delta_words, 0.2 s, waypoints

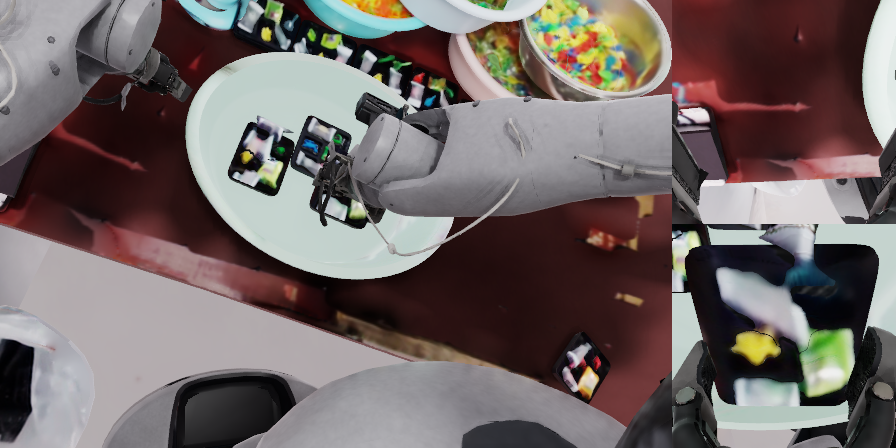R 260 711 268, 7 98 21, 95 0 -31, 93. L -47 677 392, 11 94 33, 95 0 -32, 120. Camera 858, 31 91 28, 95 -33 0

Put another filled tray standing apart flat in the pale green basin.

R left 22 down 31 near 7 ccw 1 close 15 L tipaway 0 open 1
